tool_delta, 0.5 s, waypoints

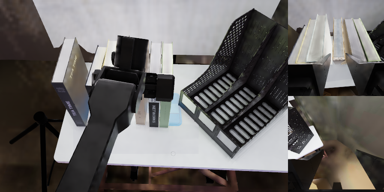R 502 448 -33, 43 65 63, 82 1 -57, 86. L -36 503 374, 6 73 68, 99 1 -10, 37. Camera 736, -3 84 55, 100 3 0

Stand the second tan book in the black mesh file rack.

R500500500500500500501 L500500513500500500499
